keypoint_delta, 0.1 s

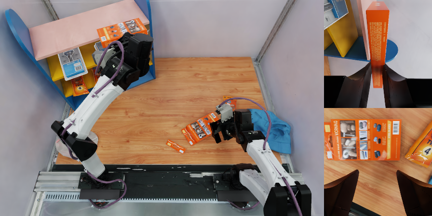R 257 885 381, -32 75 58, 88 1 48, 83. L -144 490 585, -51 15 85, -5 -99 15, 20. Camera 961, -2 86 50, 100 3 0

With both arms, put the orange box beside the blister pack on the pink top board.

R500500500496500498504500502 L499501501502522497500482502
